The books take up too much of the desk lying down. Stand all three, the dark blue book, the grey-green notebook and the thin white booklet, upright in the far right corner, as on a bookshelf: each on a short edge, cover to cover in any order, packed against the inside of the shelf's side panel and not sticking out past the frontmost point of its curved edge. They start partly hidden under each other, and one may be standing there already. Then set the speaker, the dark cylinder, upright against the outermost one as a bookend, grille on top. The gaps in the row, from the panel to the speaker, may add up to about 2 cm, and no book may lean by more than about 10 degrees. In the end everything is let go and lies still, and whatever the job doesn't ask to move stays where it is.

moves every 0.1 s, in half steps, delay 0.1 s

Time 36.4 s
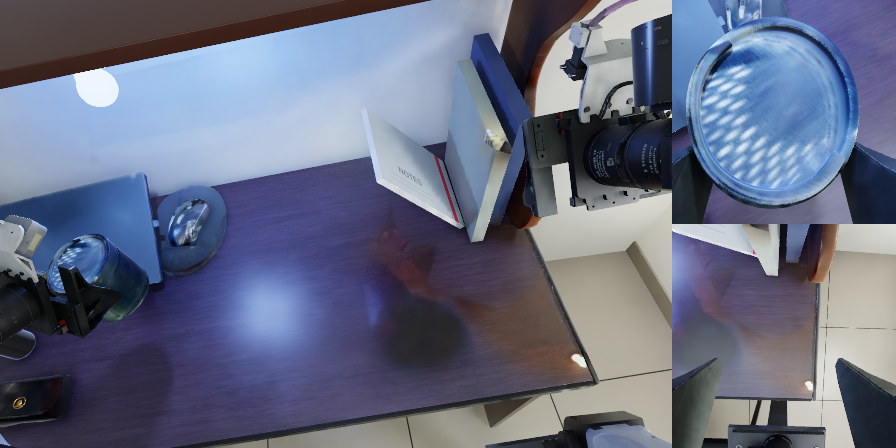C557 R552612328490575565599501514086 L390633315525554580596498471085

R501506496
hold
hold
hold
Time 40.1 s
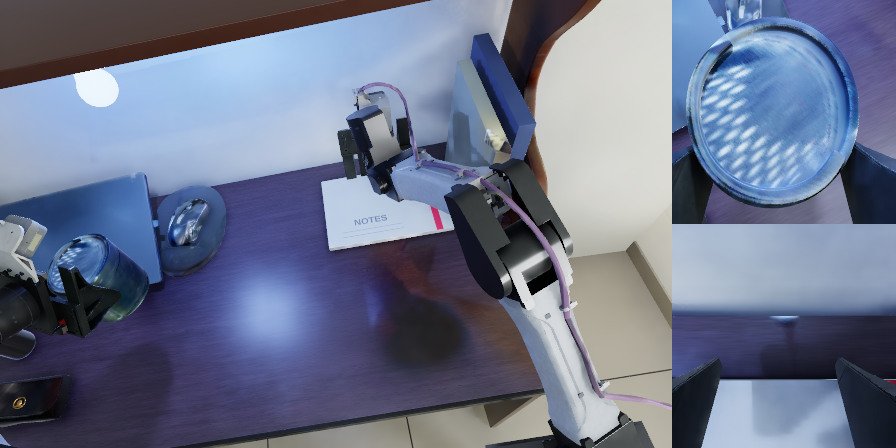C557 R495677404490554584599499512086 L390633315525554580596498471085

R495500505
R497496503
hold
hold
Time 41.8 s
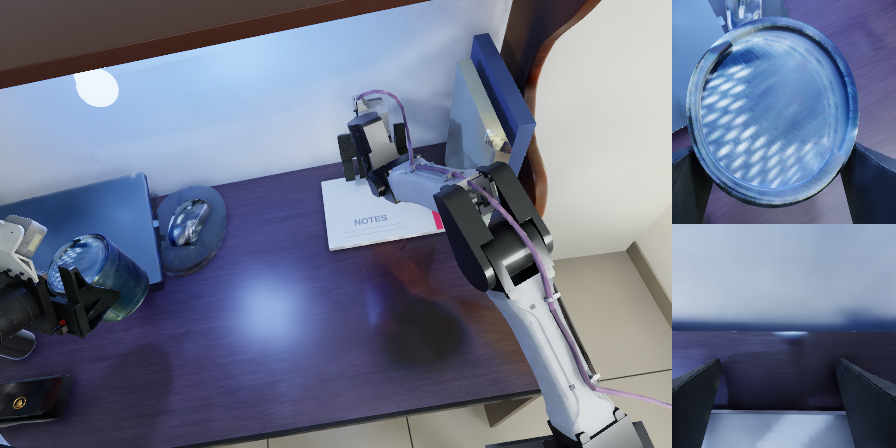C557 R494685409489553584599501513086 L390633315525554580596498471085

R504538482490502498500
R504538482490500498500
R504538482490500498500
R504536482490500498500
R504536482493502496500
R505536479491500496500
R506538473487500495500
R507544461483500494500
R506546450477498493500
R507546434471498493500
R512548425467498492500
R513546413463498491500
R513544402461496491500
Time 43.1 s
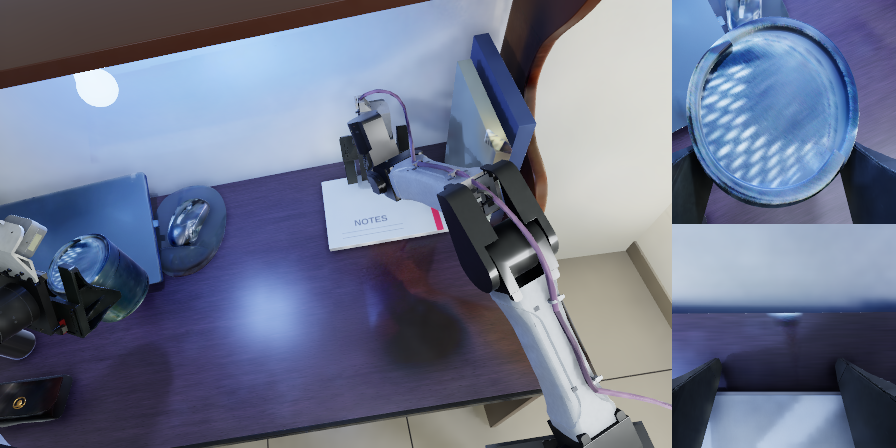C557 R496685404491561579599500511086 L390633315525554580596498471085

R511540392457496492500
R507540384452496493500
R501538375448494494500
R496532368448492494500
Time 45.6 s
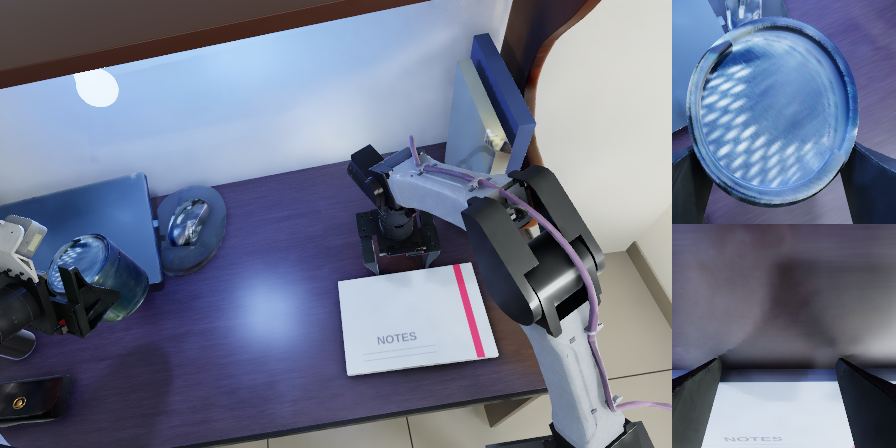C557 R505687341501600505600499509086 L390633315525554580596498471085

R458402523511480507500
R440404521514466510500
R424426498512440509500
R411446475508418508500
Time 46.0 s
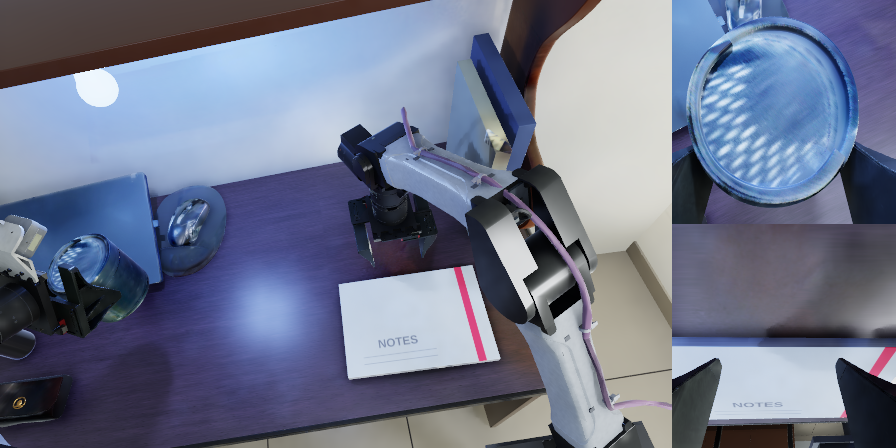C557 R500675342501600504598498519086 L390633315525554580596498471085

R406458463506404508500
R404460461506398510500
R408460462508396510500
R409462460508394510500
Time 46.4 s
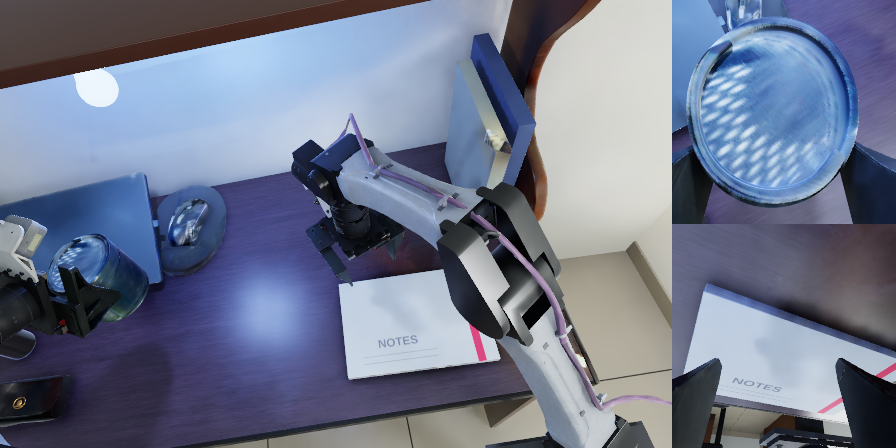C557 R486673334499600502578500562086 L390633315525554580596498471085

R414470455508394510500
R417480450506396510500
R427496442504400509500
R435508437504404511500
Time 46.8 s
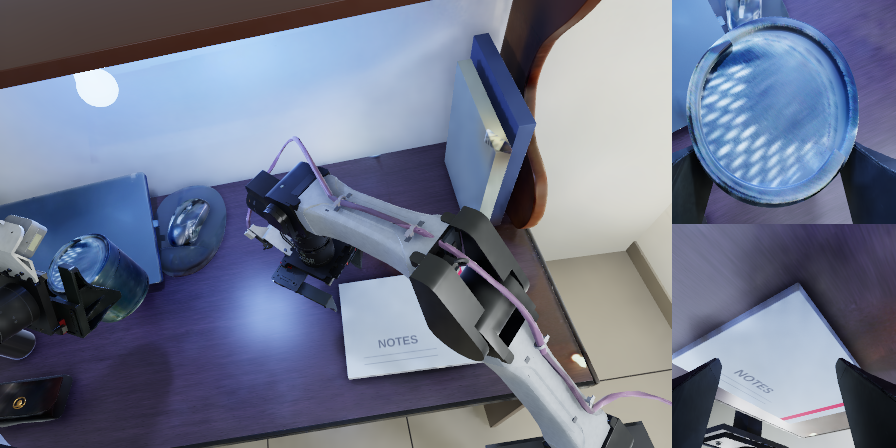C557 R476674325498600500544501590086 L390633315525554580596498471085

R446516440504416511500
R463518440503426507500
R471500458502444509500
R474486471504458509500
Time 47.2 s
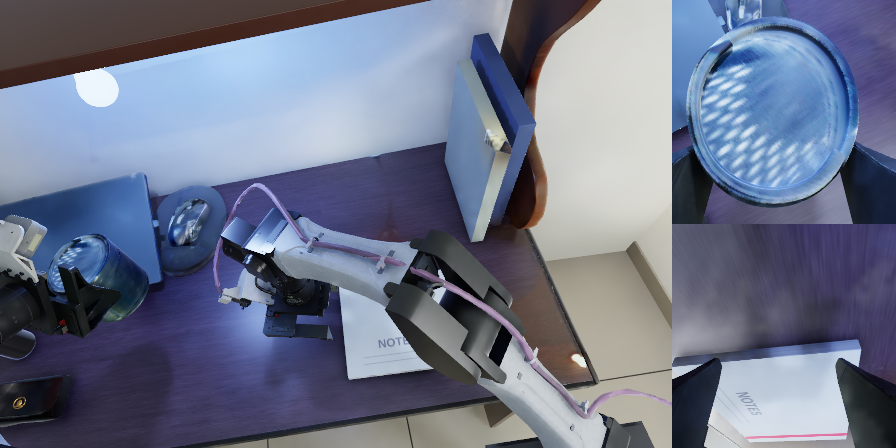C557 R469681315498600498506503600086 L390633315525554580596498471085

R478474487504474511500
R481472491505482512500
R483470494505488512500
R485468494504490511500
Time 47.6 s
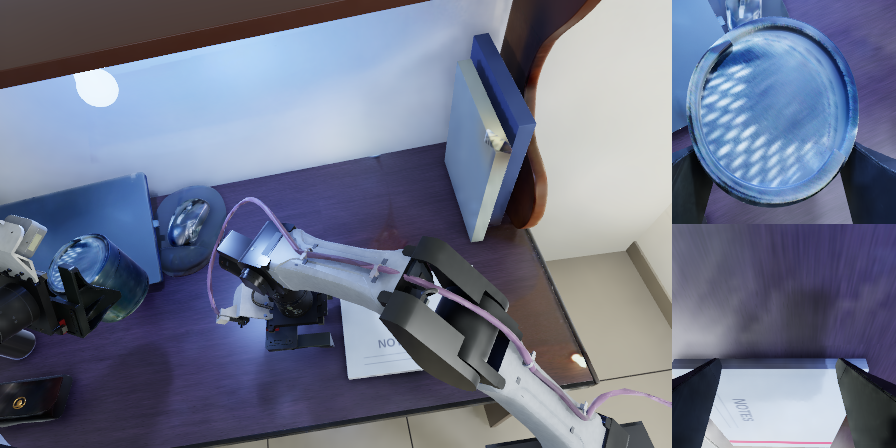C557 R469683313498600497495503600086 L390633315525554580596498471085

R483464494504490511500
R483464494505492512500
R483466494505494512500
R486466497504496509500
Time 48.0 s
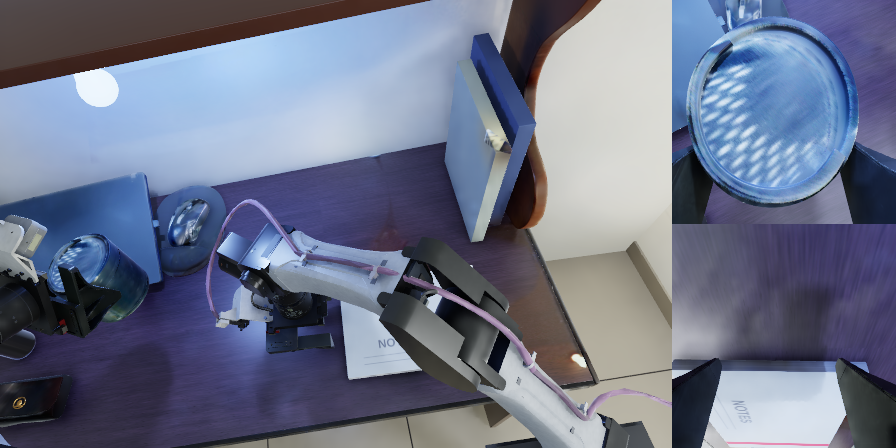C557 R468682313496600497492502600086 L390633315525554580596498471085

R492474500503498507500
R497486503
R500496502
hold
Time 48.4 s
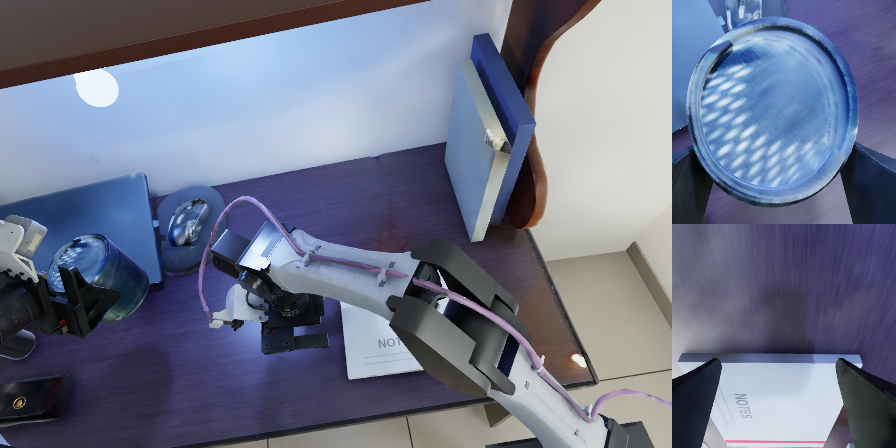C557 R467679312494600498490501600086 L390633315525554580596498471085

hold
R504506501
R509514498500502498500
R518530494501502494500
R527544490500502490500
R527542490501502488500
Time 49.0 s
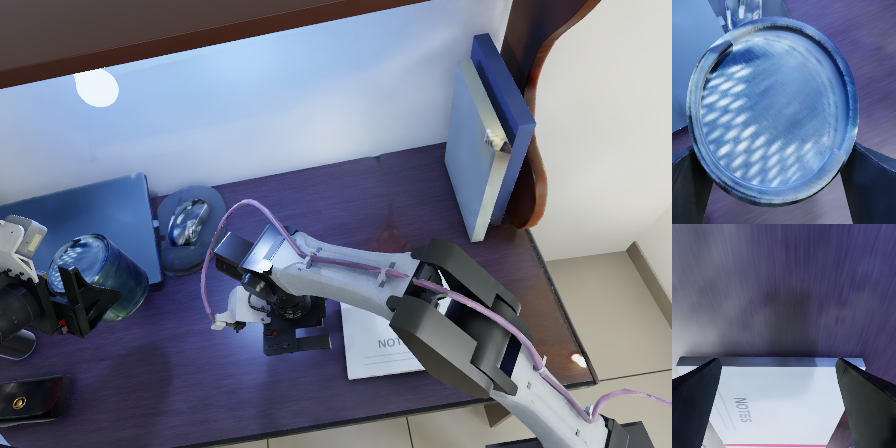C557 R467682312494600498490501600086 L390633315525554580596498471085

R522532493502502490500
R515522499504502493500
R513516499504502493500
R508510502503502495500
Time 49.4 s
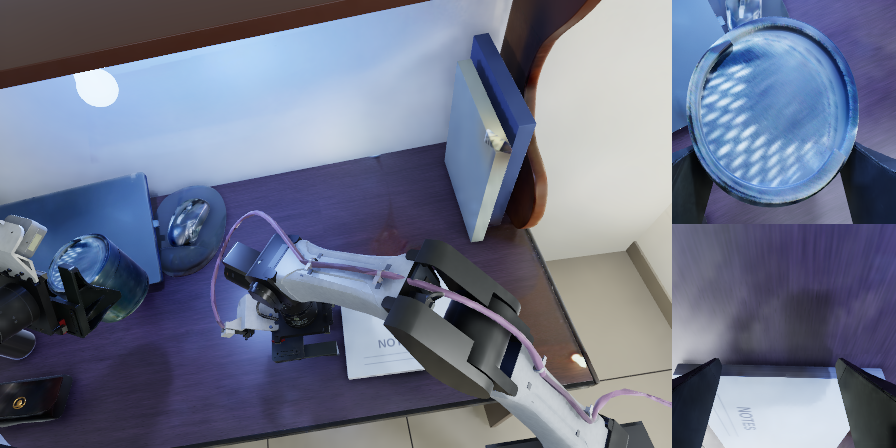C557 R470685311496600497490503599086 L390633315525554580596498471085

R508510502503502495500
R508510500503502495500
R508510500503502495500
R506510499
R504508501
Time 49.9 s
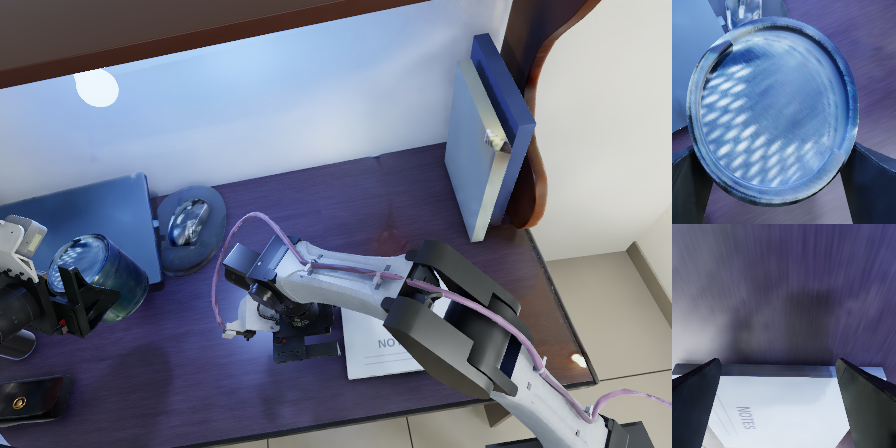C557 R470686311498600498490502600086 L390633315525554580596498471085

R502506500
R502506500
R502506499
R502506499
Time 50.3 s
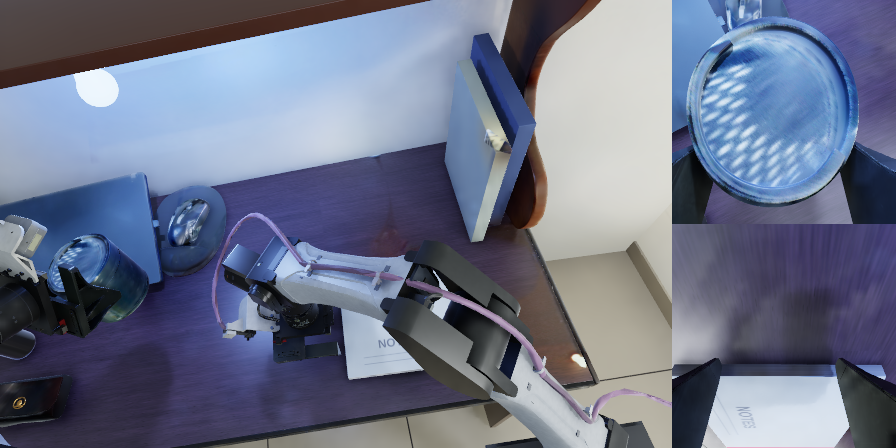C557 R470686311498600499491501600086 L390633315525554580596498471085

R502506499
R500506498
R500506498
R500504498
R502504499
R500504500
R500504500
R500504500
hold
R500504500
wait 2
R510502502
R518502504
R542500506501500496500
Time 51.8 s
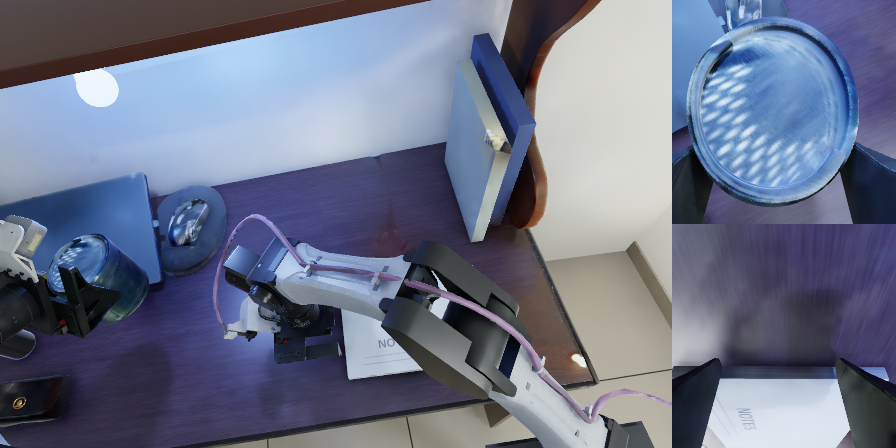C557 R471687311499600499491501600086 L390633315525554580596498471085

R559492510
R586490510501500496500
R607490515
R618488522499502494500
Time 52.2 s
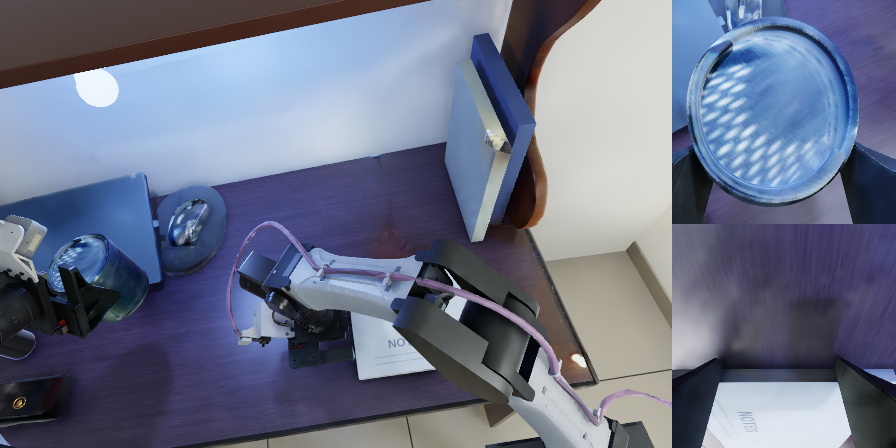C557 R479688310500600500490500599086 L390633315525554580596498471085

R618488522
R615490519501500496500
R613488517
R611488516501498496500
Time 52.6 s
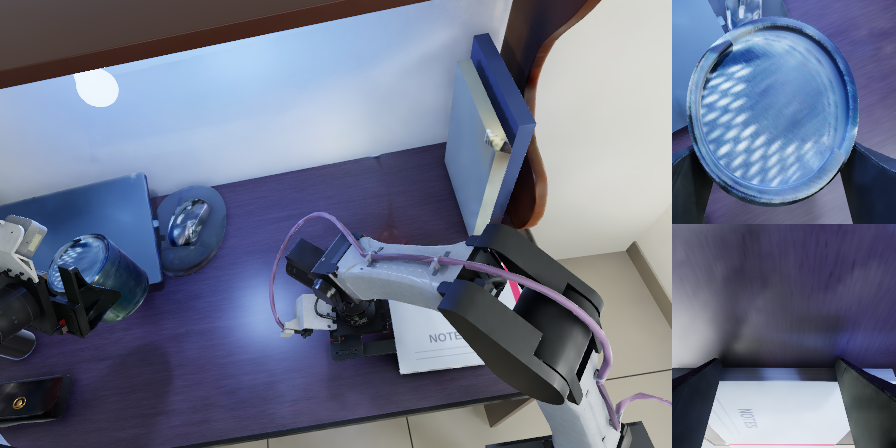C557 R496688312503600500492501600086 L390633315525554580596498471085

R611488516
R597488515500496498500
R587488514
R563488513
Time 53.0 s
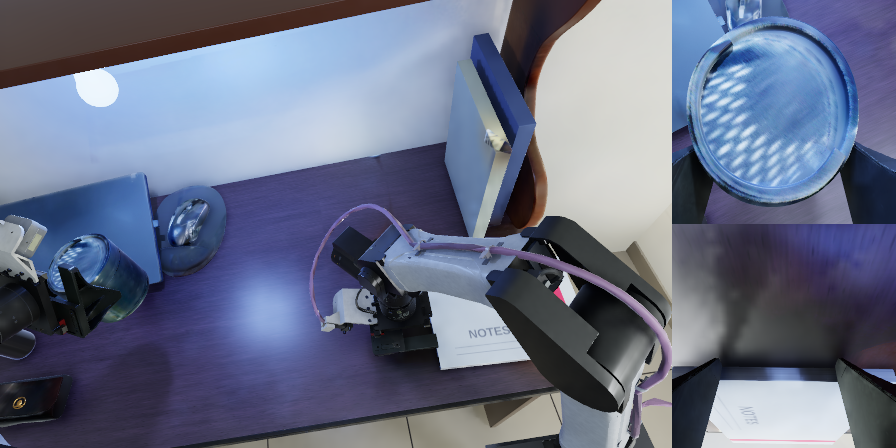C557 R512688313506600498492502600086 L390633315525554580596498471085

R547488509502496500500
R529490509
R520488509
R517488508
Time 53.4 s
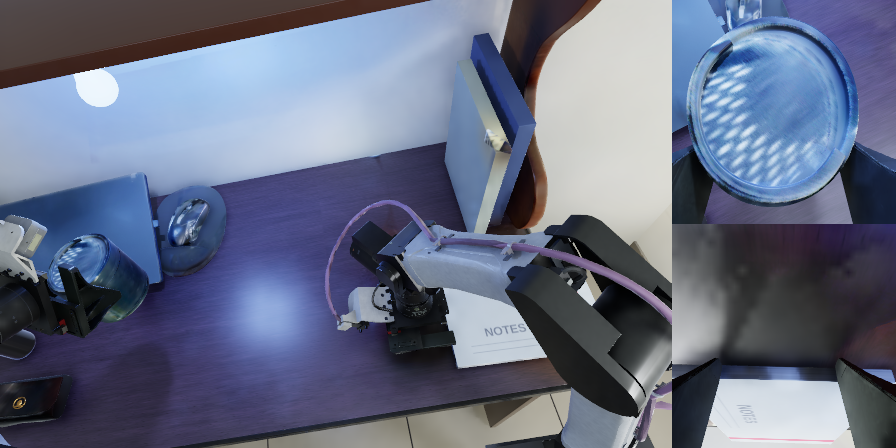C557 R517688313506600498491503600086 L390633315525554580596498471085

R517490508
R517488508
R517488508
R511490507
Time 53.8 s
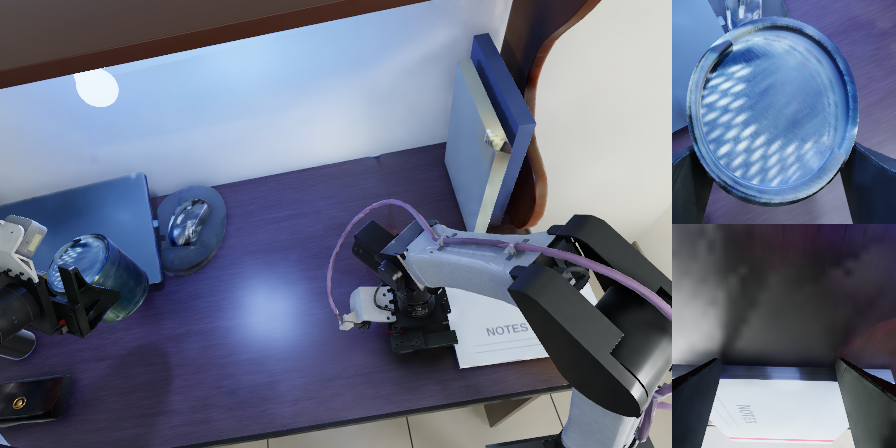C557 R519688314506600498490503600086 L390633315525554580596498471085

R503490505
R501492504
R500494502
hold
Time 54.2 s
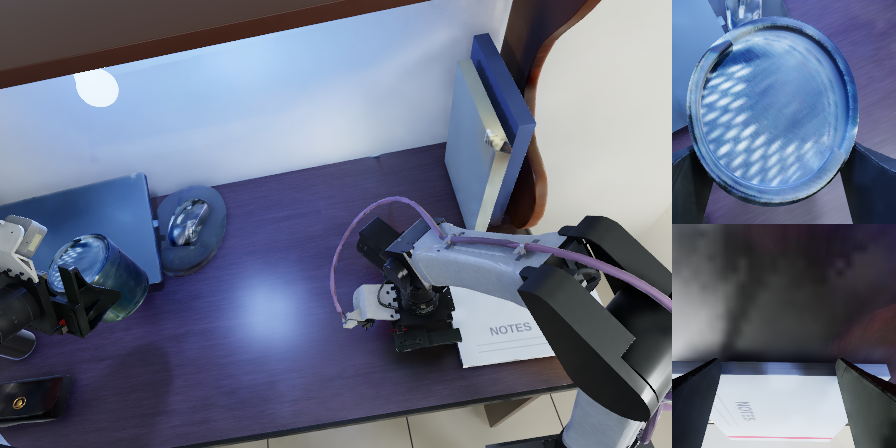C557 R519687314506600499490502600086 L390633315525554580596498471085

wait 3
R488494499
R478486499
R457460498
R438432502
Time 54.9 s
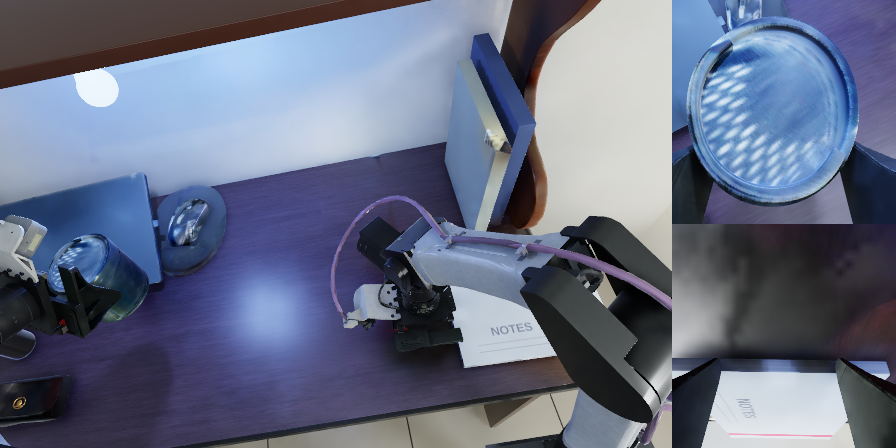C557 R520685313508600497490504599087 L390633315525554580596498471085

R444402509506506508500
R465386510507512512500
R507404512511536523494
R535428517514554536494
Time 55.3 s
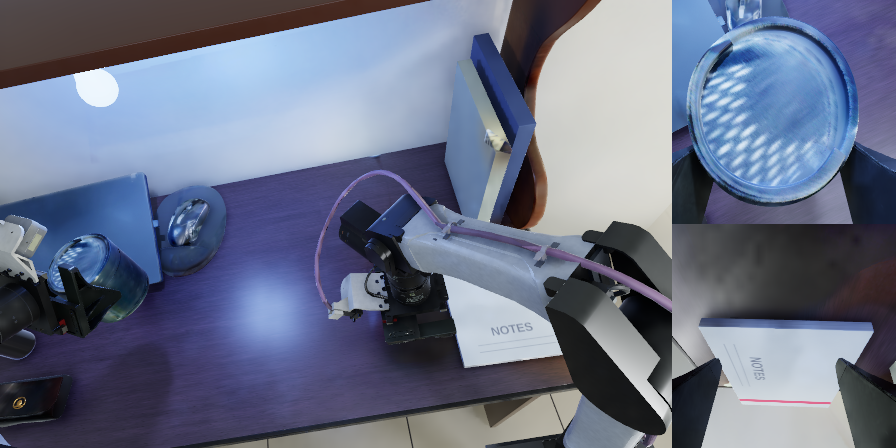C557 R517671313508600498492503600086 L390633315525554580596498471085

R569456512511574542490
R585482498504580544494
R585494489502582546491
R580494490501582549493
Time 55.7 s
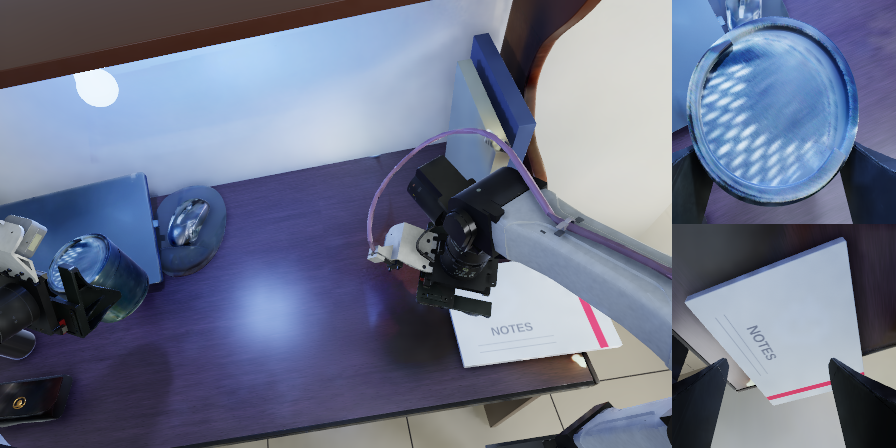C557 R534662317488599512537493593073 L390633315525554580596498471085

R578492494502580552490
R575490497504578554493
R572492499503576556490
R569492504507572559493
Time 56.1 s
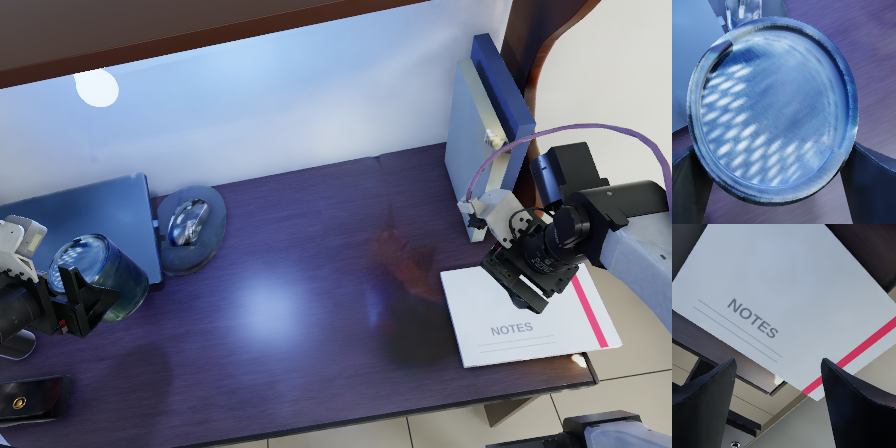C557 R552660316477594525573500568062 L390633315525554580596498471085

R566498507507566565491
R563502511512562571494
R560508516515554577500
R557516520517546582500
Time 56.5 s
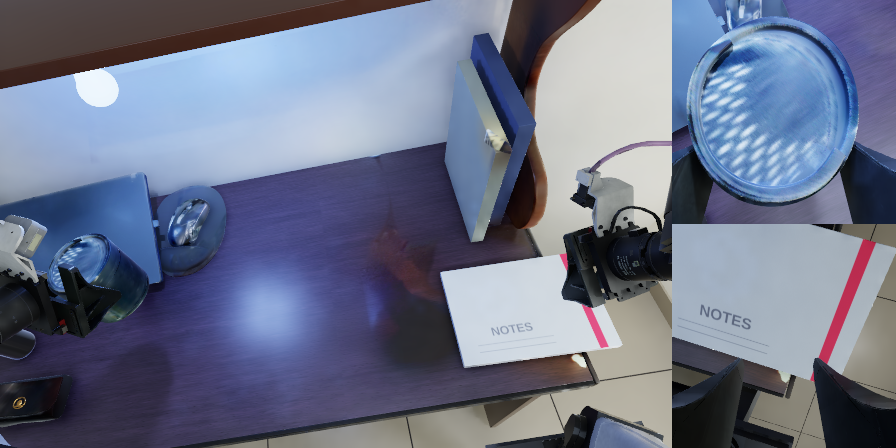C557 R572661316466583544594524525052 L390633315525554580596498471085

R556524526522538588500
R559524530531536587500
R563522538537534587500
R570514543542536584500
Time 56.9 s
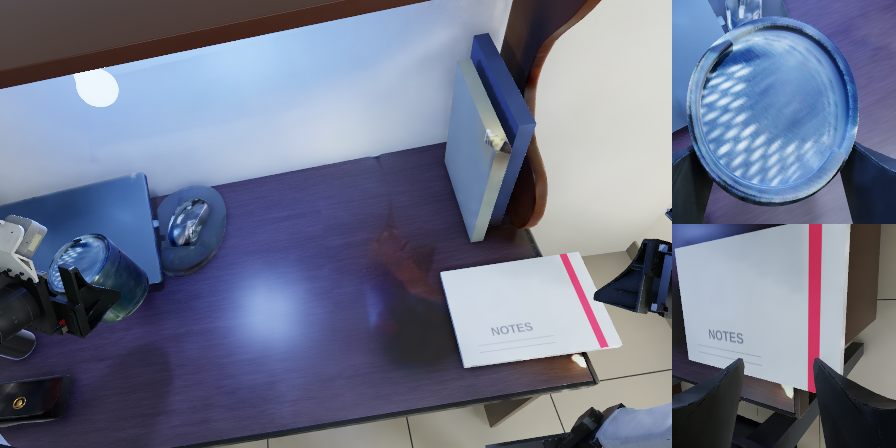C557 R583668315450566556581559504052 L390633315525554580596498471085

R567522547541534578500
R557536544537530570500
R536546539529522558500
R523554534522516544500
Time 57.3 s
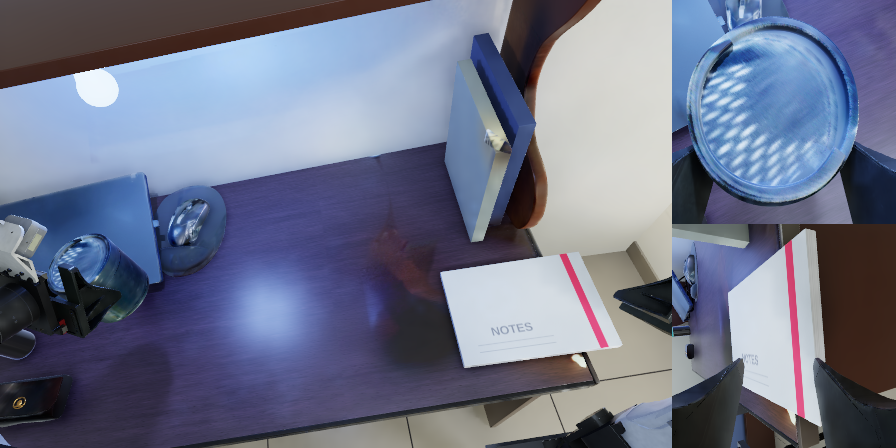C557 R591676317438534571546589497052 L390633315525554580596498471085

R518544529521512525500
R519534525517510514500
R520518521515510506500
R520510519512510503500
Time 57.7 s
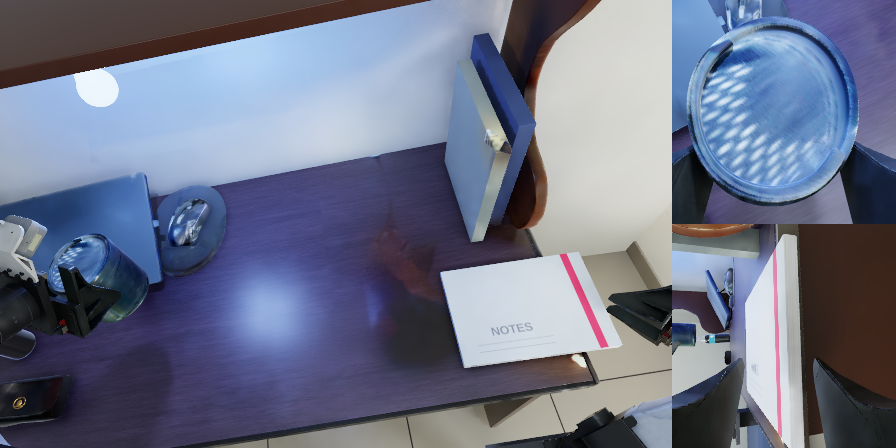C557 R591683318435520574530596501052 L390633315525554580596498471085

R516506518510508502500
R515506516507508504500
R513508515505508503500
R513508515505508505500
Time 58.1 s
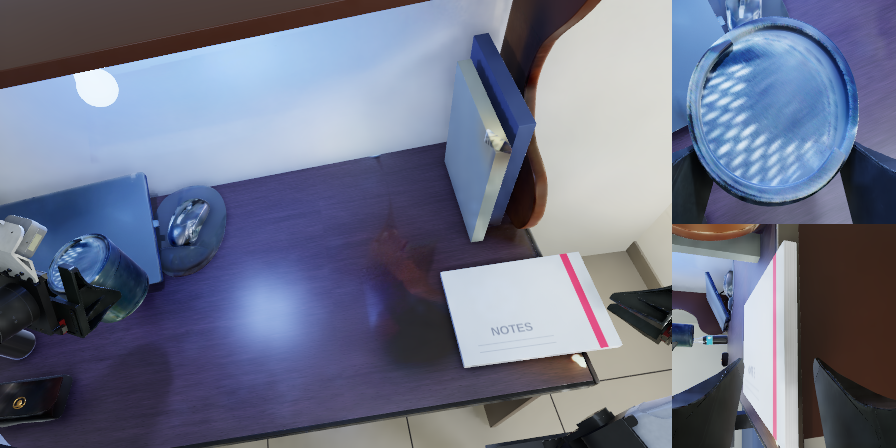C557 R592683319436518575530595502052 L390633315525554580596498471085

R509506512503506505500
R506504508
R503500505
hold
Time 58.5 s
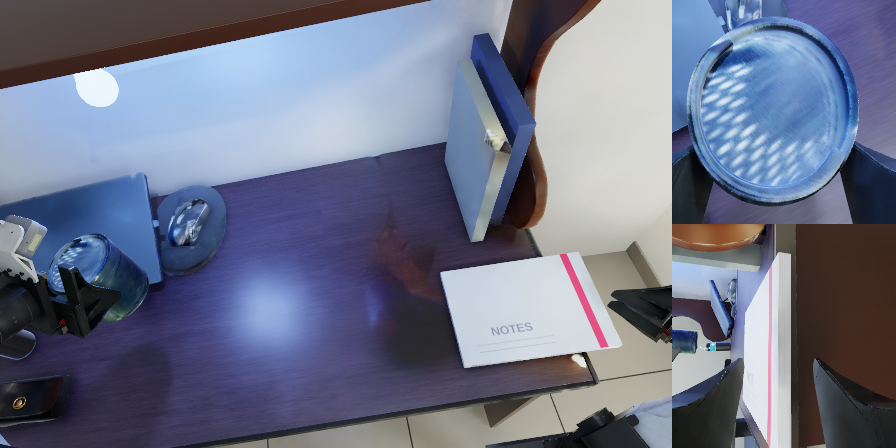C557 R593684320438516577528596503052 L390633315525554580596498471085

hold
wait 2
R492502498
R484502496
R465504492
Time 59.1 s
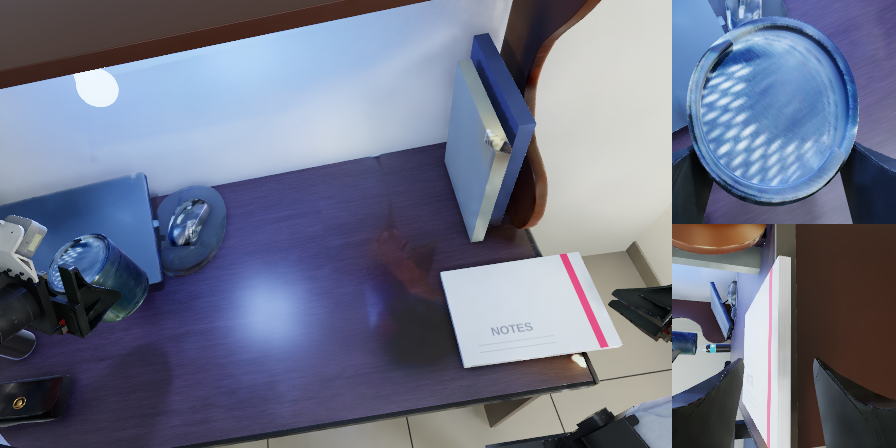C557 R593684321438516577529596504052 L390633315525554580596498471085

R446502487498500501500
R434498484
R431490490
R443466497
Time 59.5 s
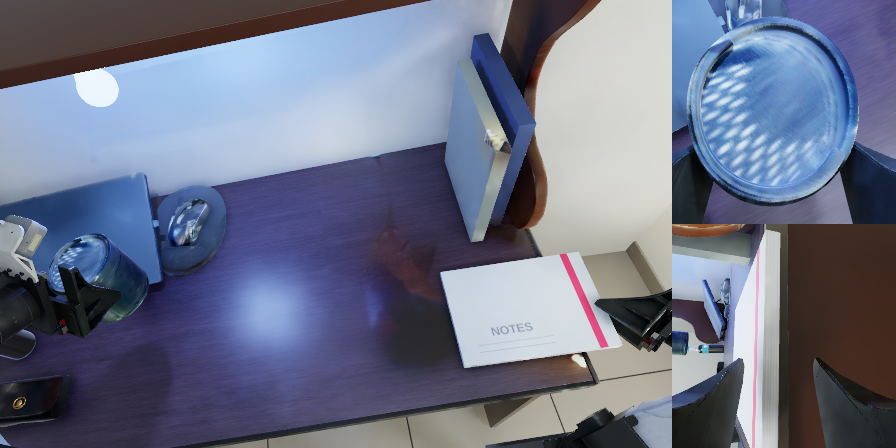C557 R585689318440517578532595504052 L390633315525554580596498471085

R455444500496500507500
R473424502
R483414504
R481416502500500502465
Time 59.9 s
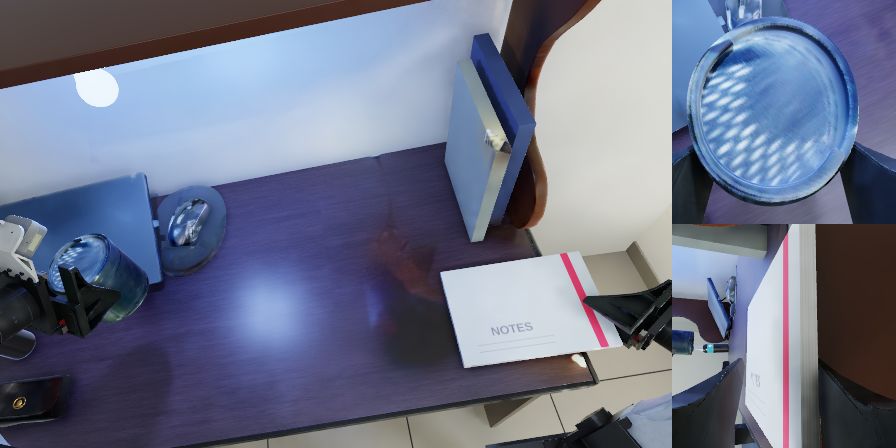C557 R581682318439517578530595503052 L390633315525554580596498471085

R477424501500500500465
R475442500500500500463
R474456498500500502482
R478472499501500502487
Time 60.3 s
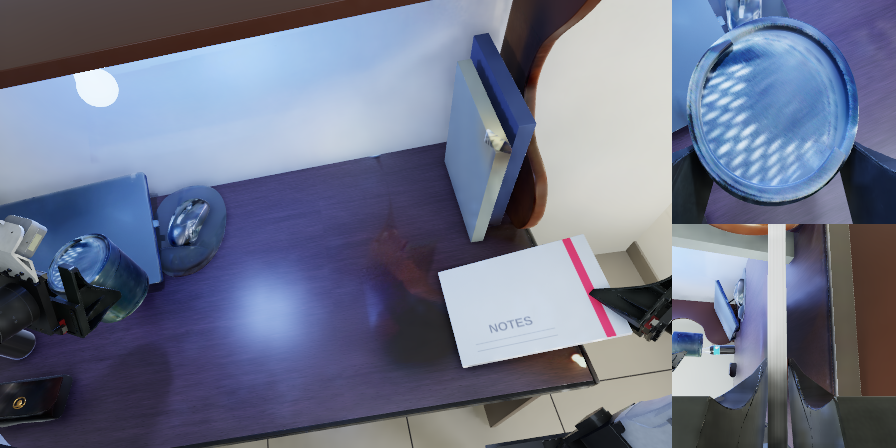C557 R580672318440517578530595502013 L390633315525554580596498471085

R482482498502498499489
R484486498502498499489
R484488498502498499489
R484488498
R484488498
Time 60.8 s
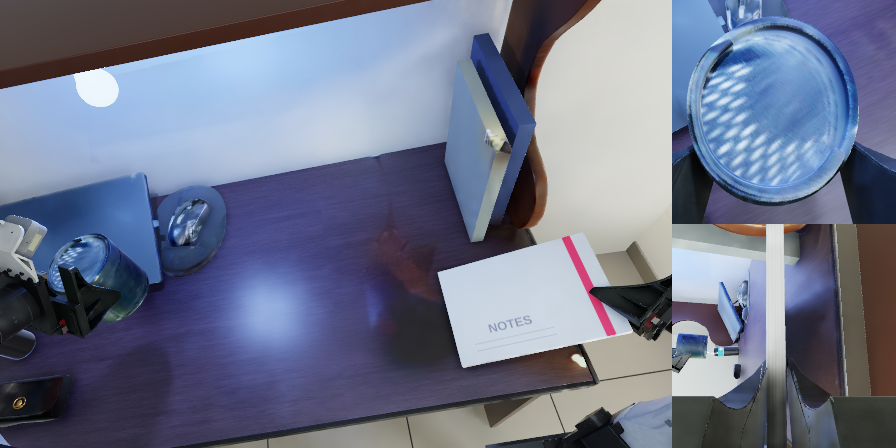C557 R579670318440517578529596502012 L390633315525554580596498471085

R488490499
R492494500
R496496499
hold
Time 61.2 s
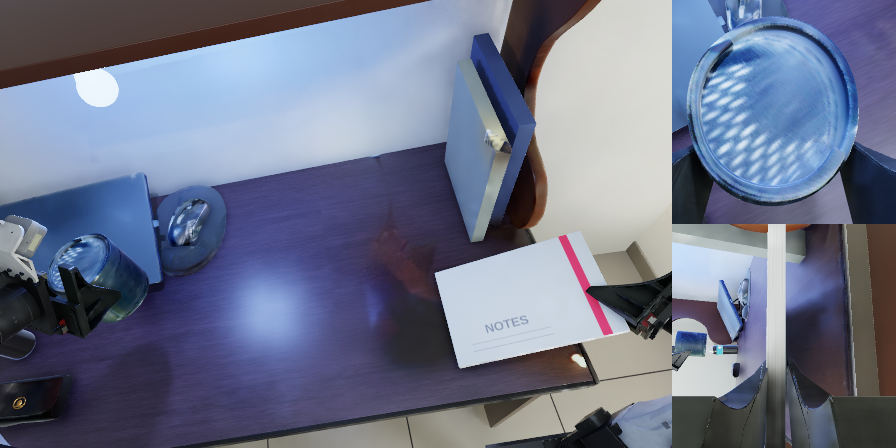C557 R578669318440517578530595503012 L390633315525554580596498471085

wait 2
R494492499499500496490
R490484498500500490490
R482462498501498478490
R476446498501498469490
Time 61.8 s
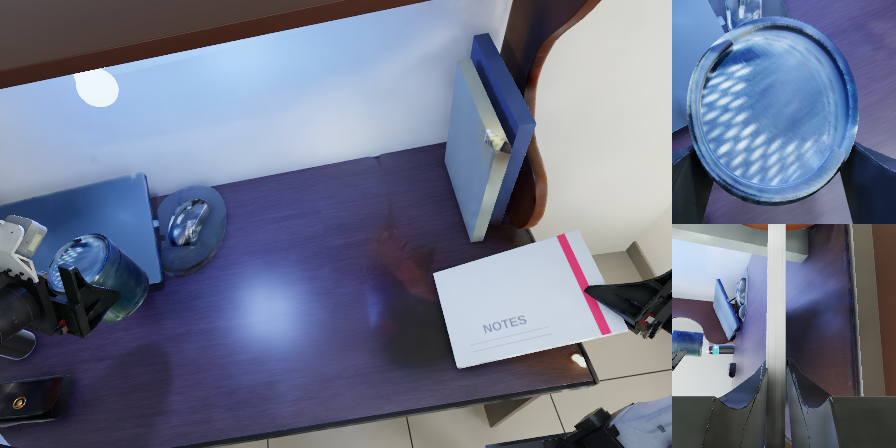C557 R576667318440519578534594504012 L390633315525554580596498471085

R466432496499500461490
R464430496498502456490
R460426495496502450490
R458424494494504447490
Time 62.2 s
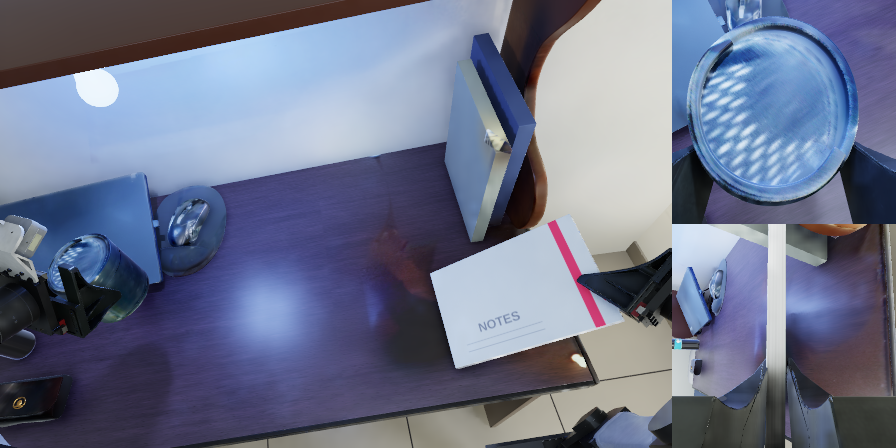C557 R569653317445529578557582510012 L390633315525554580596498471085

R448426494495508443490
R446426495495512441490
R451432501495516443490
R462438505496520448490
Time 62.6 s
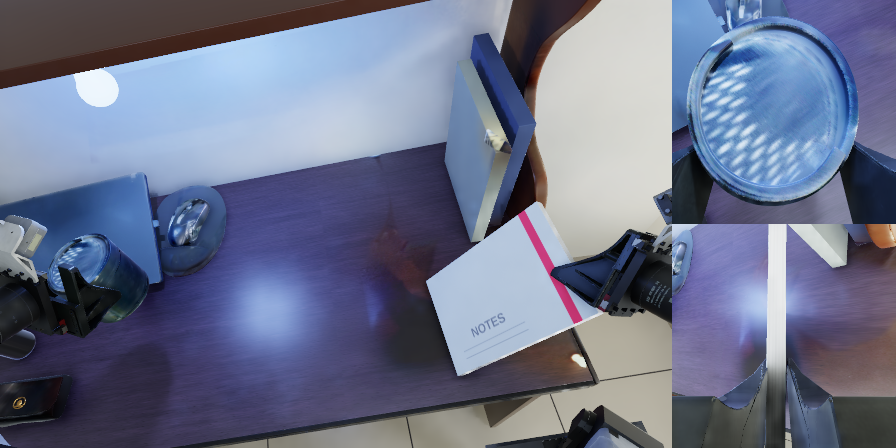C557 R554640315452543577580558517012 L390633315525554580596498471084

R475442510497526454490
R484442515500530459490
R490444518503532462490
R493444521509532463490
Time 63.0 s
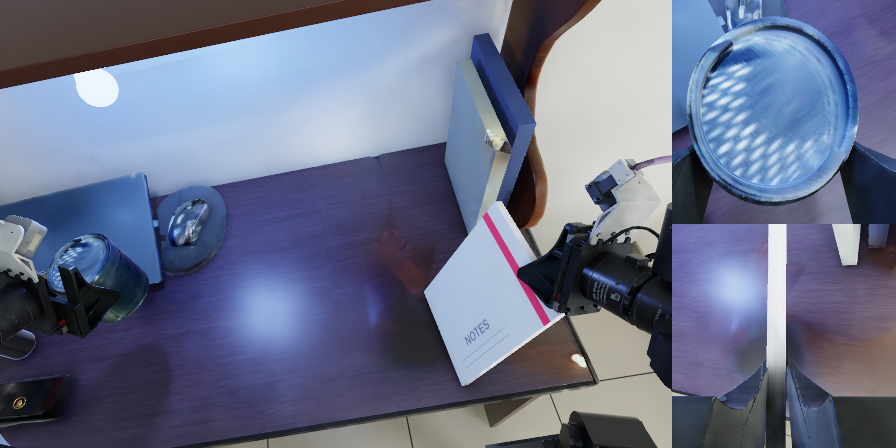C557 R540632312461555574591535522012 L390633315525554580596498471084

R492442527513532462490
R490438535518532459490
R492440541524532460490
R495440546529530464490
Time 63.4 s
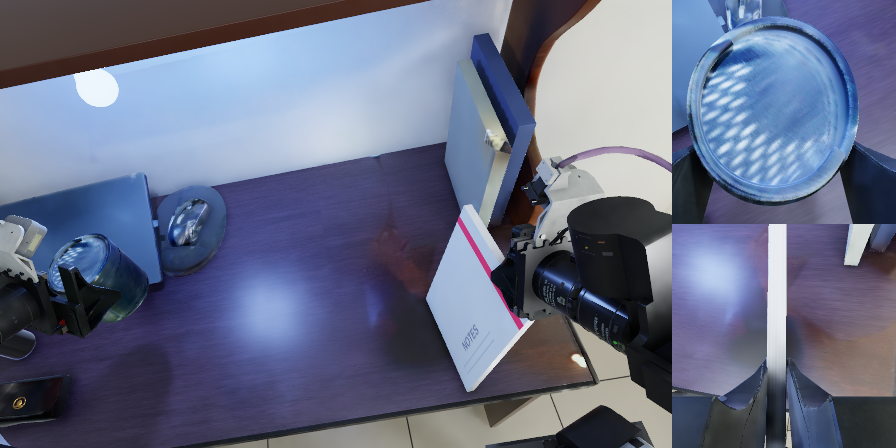C557 R532629310469560574595518525012 L390633315525554580596498471084

R508442545529530472490
R515442543527528480490
R520446538523526489490
R519448531520522494490
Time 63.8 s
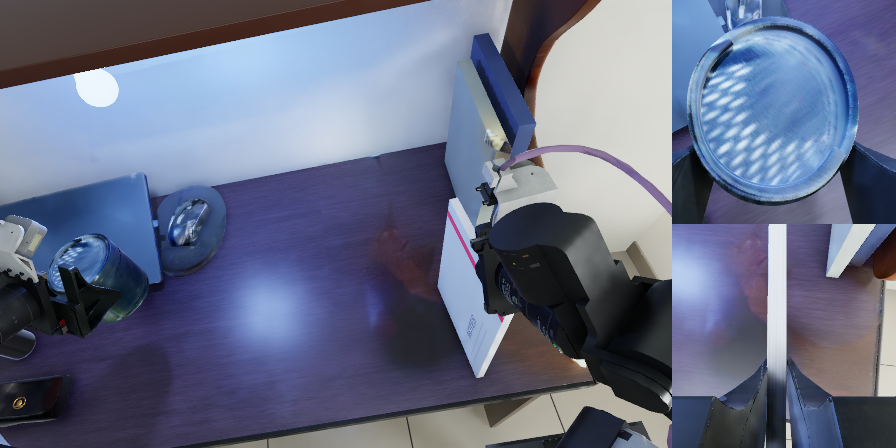C557 R529628312481560578597502522012 L390633315525554580596498471084

R516450528516518500490
R512452526516516502490
R510452525516514502490
R510452525516514502490
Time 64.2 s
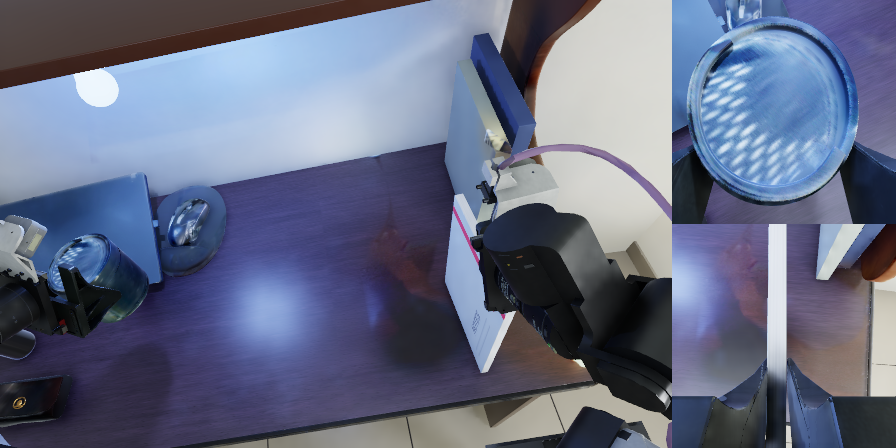C557 R530627313485558580598499519012 L390633315525554580596498471084

R509460521514512501490
R509474514510510500490
R506486510506506499490
R503494505
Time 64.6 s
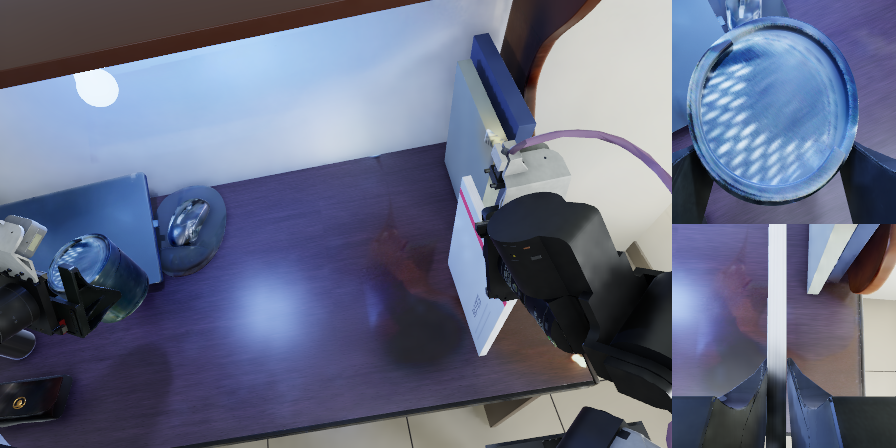C557 R531622316488554583599499514012 L390633315525554580596498471084

hold
hold
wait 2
R499498514
R500498527
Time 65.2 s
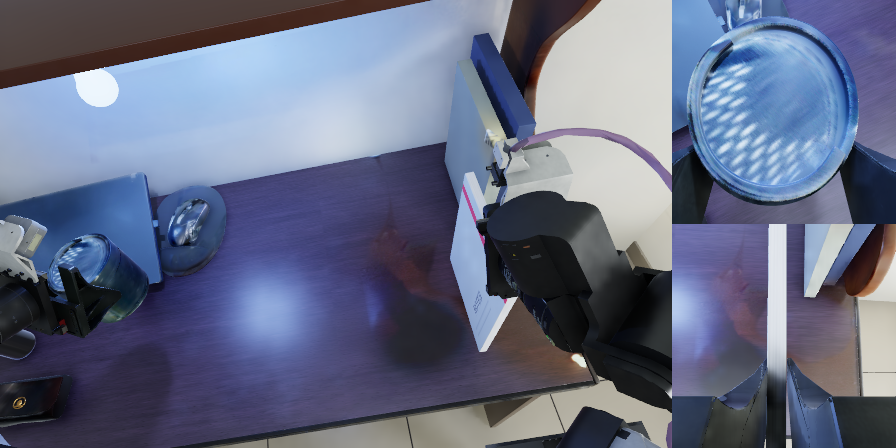C557 R531622316489553584599499513012 L390633315525554580596498471084

R502498560501500502490
R506502588502498500490
R503506608
R498512611495490497490
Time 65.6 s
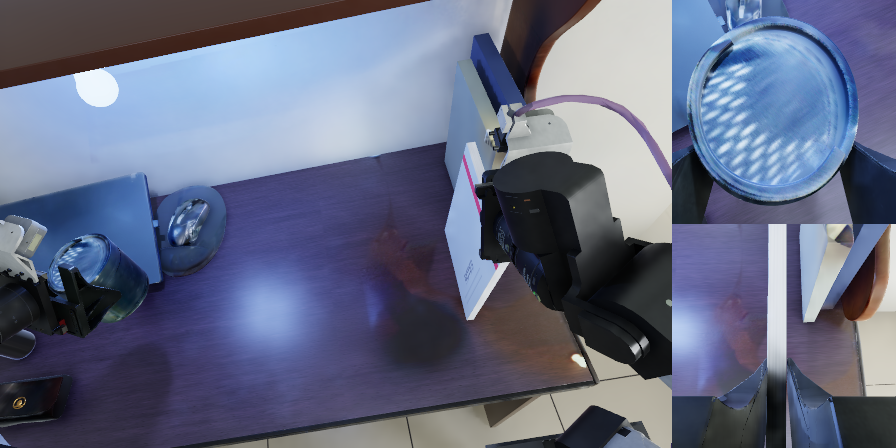C557 R532619331493548587600502507012 L390633315525554580596498471084

R492512613494486499490
R489508615496486501490
R486506604496486501490
R484508593498486501490
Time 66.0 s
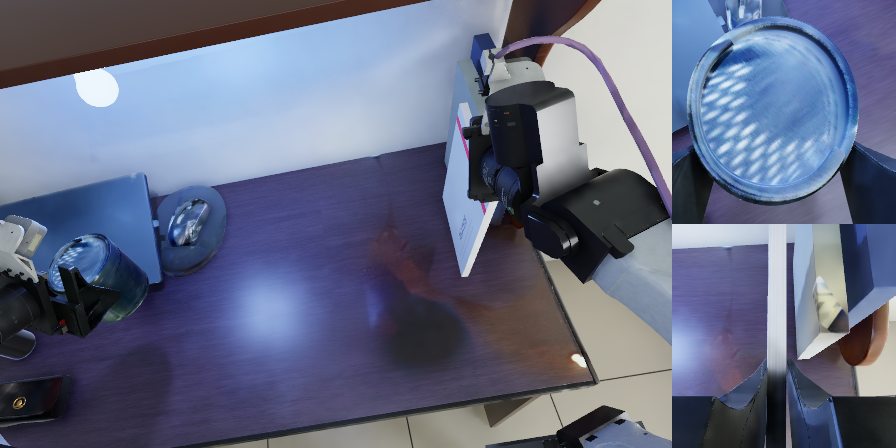C557 R532621349493550586600501507012 L390633315525554580596498471084

R484516576496486501490
R487524565496488501490
R488530551496490501490
R490532541496492501490
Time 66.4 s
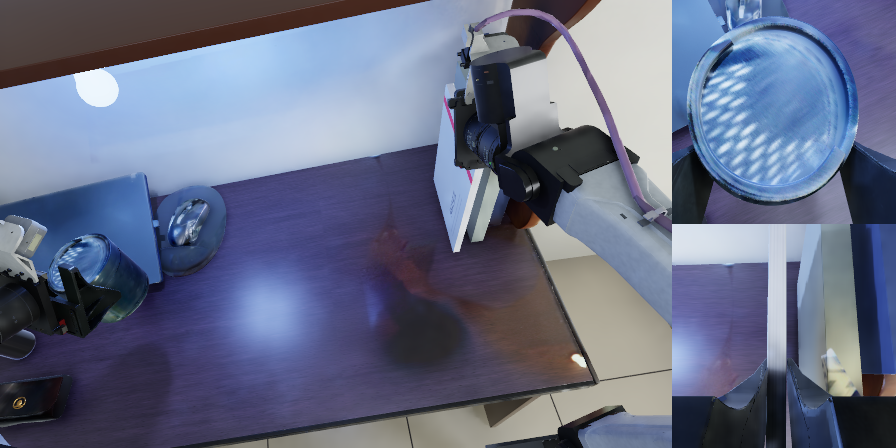C557 R530625364491552585600501510012 L390633315525554580596498471084

R494534527494492501490
R498534518494494501490
R500526510496494501490
R501522506497494503490
